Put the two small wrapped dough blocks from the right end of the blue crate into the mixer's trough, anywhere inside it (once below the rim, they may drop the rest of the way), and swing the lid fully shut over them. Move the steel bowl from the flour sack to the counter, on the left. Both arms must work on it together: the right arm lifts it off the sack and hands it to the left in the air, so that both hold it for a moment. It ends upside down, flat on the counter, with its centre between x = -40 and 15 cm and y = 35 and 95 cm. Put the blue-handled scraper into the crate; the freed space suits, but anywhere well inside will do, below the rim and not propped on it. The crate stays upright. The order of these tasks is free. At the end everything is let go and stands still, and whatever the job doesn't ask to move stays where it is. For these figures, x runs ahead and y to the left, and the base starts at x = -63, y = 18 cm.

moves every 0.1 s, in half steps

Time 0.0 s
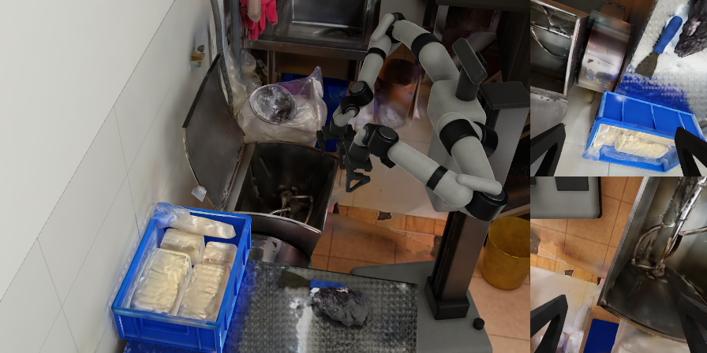C544 R559873668500600500401500488089e606786730 L555822582473596500511503401090e632784526

B505499495
R498502504 L500504502 B510499492
R498502504 B515498489
B518498488
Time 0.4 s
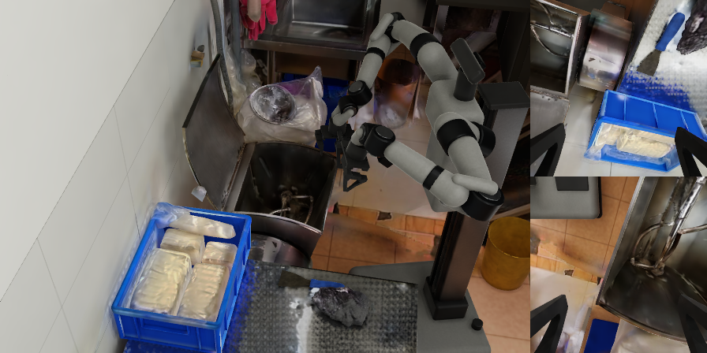C544 R558873669500600500401500489089e606786730 L553822582473596500510503401090e630784526

B519497487
B519497487
B519497487
B519497487
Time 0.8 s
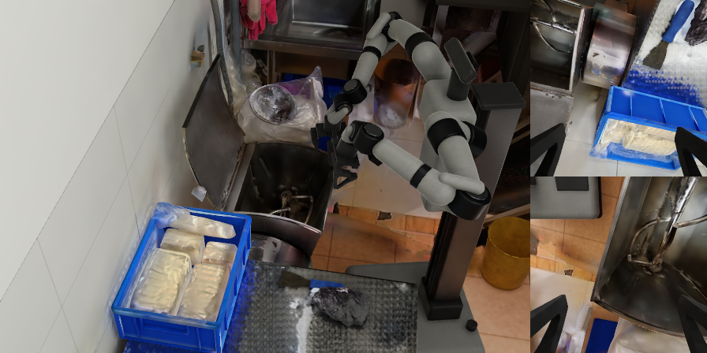C544 R553873672500600500400500492089e603786731 L546822585473596501507503400090e622784527

B519497487
B519497487
B519497487
B519497487
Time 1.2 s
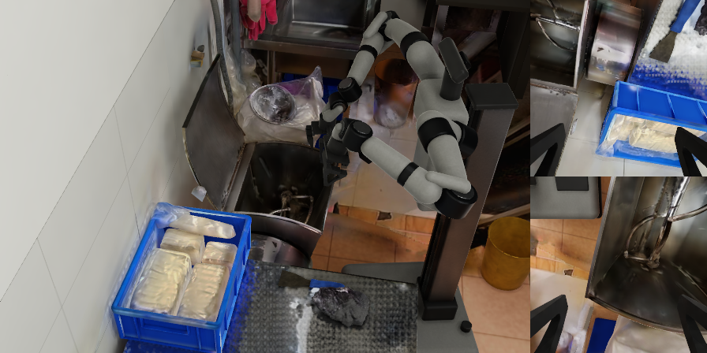C544 R550873675500600500400500494089e601786732 L540822588473596502505503400090e614785528

B520497487
B520498487
B520498487
B519497487
